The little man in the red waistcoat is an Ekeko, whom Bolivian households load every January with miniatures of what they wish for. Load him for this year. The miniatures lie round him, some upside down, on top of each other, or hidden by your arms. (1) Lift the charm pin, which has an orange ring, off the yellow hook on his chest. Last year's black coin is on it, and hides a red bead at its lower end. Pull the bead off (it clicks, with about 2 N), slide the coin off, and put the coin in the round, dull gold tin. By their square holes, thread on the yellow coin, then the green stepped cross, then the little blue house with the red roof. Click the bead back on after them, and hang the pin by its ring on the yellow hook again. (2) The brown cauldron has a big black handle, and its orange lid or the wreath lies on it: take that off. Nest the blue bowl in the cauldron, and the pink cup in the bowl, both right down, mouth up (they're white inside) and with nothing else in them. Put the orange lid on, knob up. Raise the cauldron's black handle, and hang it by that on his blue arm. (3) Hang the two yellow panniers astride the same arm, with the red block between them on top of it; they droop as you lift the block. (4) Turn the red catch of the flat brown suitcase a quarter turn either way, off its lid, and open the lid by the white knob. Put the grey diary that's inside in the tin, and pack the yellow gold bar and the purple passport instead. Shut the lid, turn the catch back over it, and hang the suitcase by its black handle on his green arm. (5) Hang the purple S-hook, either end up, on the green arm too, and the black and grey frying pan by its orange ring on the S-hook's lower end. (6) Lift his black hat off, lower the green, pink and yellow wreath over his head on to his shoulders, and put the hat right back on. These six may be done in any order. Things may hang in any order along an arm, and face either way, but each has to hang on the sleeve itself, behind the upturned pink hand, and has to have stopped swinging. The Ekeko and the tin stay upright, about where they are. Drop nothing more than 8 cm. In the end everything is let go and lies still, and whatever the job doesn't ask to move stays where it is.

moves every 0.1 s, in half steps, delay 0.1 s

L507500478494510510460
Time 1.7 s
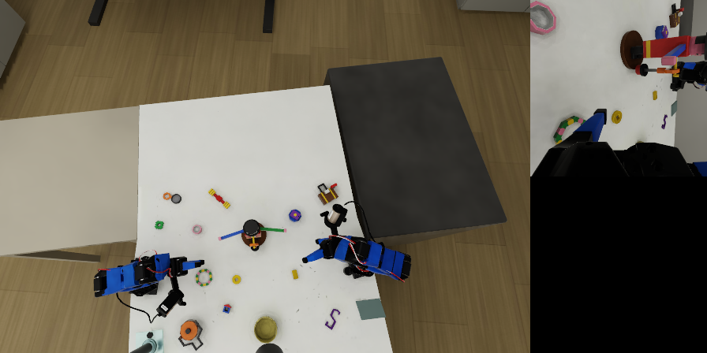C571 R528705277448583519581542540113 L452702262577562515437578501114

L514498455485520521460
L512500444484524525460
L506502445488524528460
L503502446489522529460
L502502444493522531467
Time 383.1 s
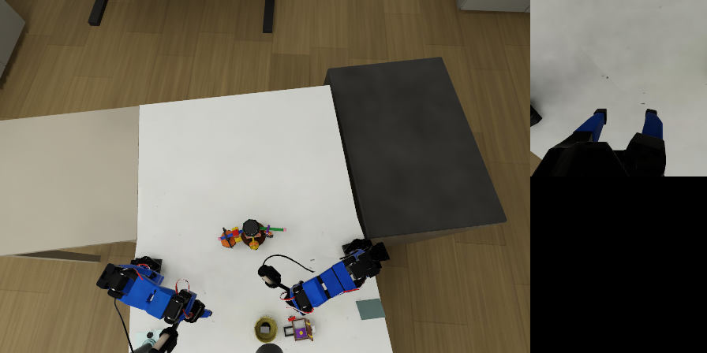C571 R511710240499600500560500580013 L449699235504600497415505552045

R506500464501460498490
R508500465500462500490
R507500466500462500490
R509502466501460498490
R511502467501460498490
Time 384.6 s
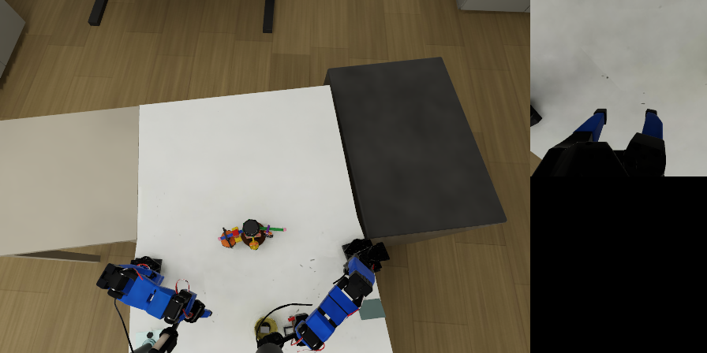C571 R514711219498600500485500599013 L449699235504600497415505552045

R508518495501494498490
R507512497
R506506499
R503504499
R504504498
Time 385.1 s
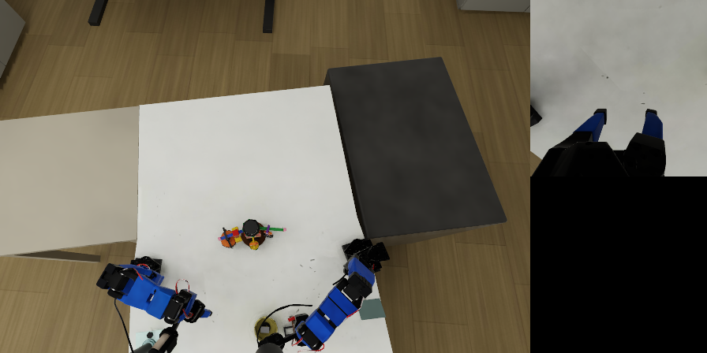C571 R515713219498600500483499599013 L449699235504600497415505552045

R504504498
R503504499
R503504499
hold
hold
hold
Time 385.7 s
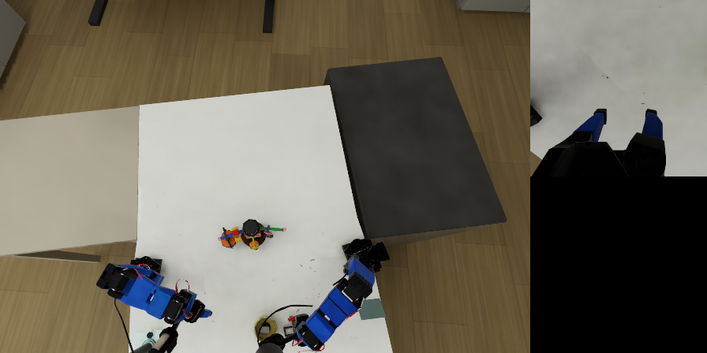C571 R515714219498600500482499598013 L449699235504600497415505552045

hold
R500502500
R502506501
R502512501
R502514501
R500508500
hold
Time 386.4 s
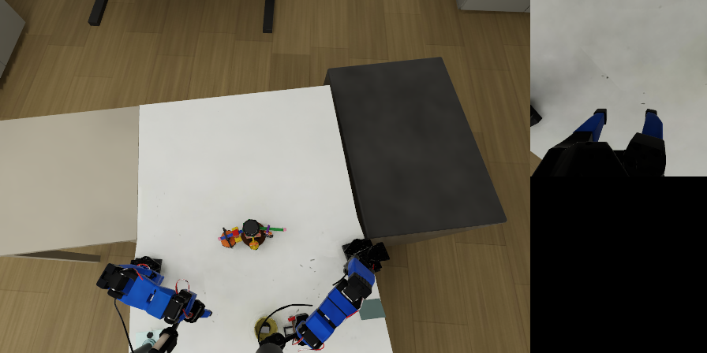C571 R516716219499600501482499598013 L449699235504600497415505552045

hold
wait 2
R500500500500500500514
R500500500500500500507
hold
hold
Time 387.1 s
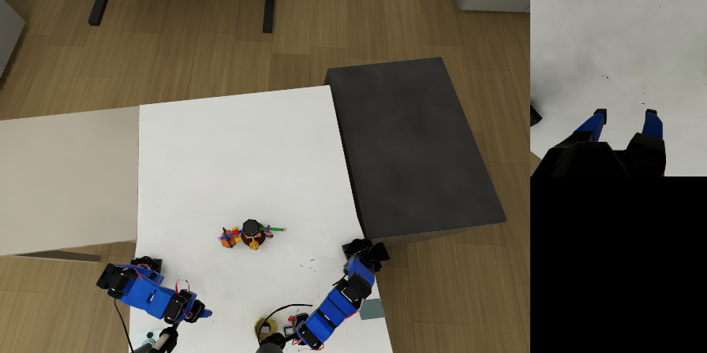C571 R516716219499600501482499598020 L449699235504600497415505552045

hold
hold
R496484502499502502500
R490470505498504503500
R491452506496512502500
R491438504495518504500
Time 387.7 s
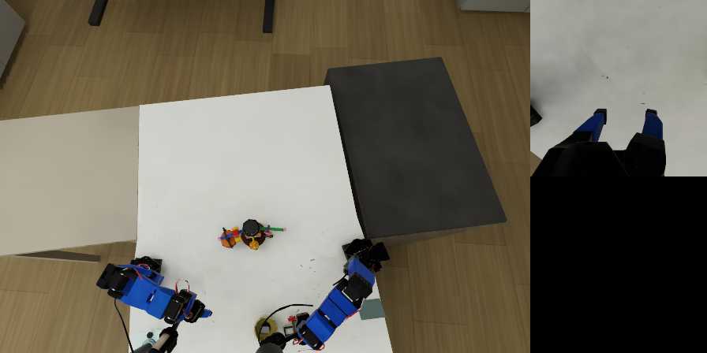C571 R516712220500600502482498598020 L449699235504600497415505552045

R502444501495518504500
R513454501496518502500
R522474499500508500500
R522492495501496498500
R519500495504494498500
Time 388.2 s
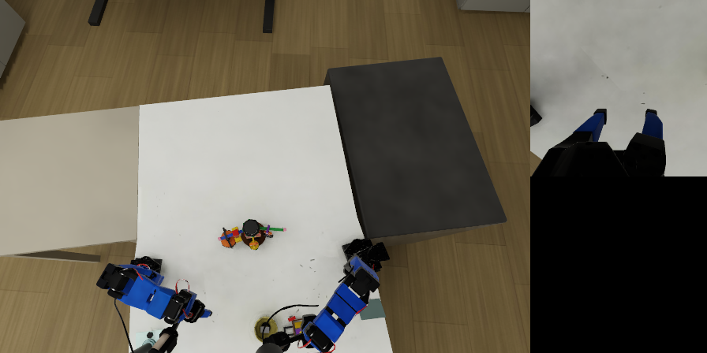C571 R518703219497600499491501600020 L449699235504600497415505552045

R517500499504496498500
R517500499504496498500
R514500500504498498500
R514500500503498499500
R513498498501498498500
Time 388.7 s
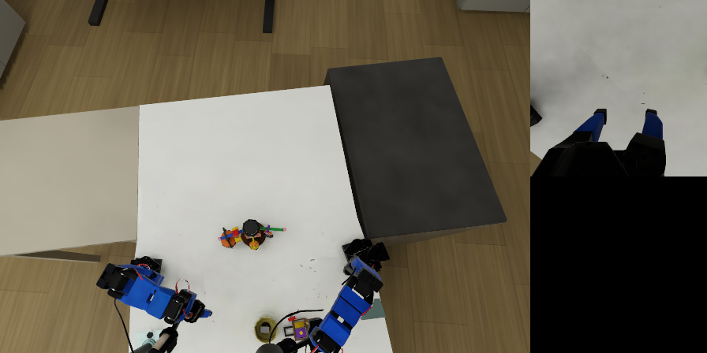C571 R523703218499600501484499599020 L449699235504600496415505552045

R507498500
hold
hold
hold
R502512501
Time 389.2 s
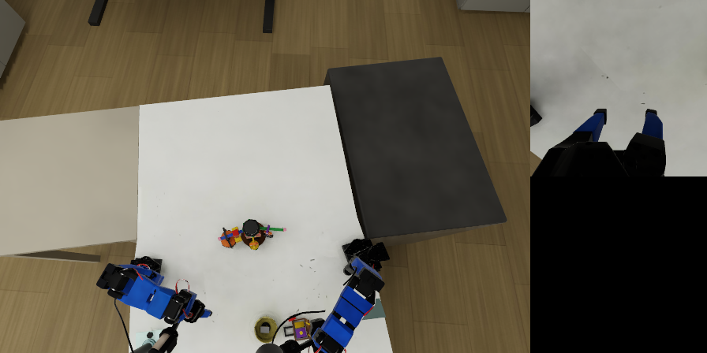C571 R523703218499600501483499599020 L449699235504600496415505552045

R500524500501500498500
R498522499
R498518499500498500500
R500516500
R500516500
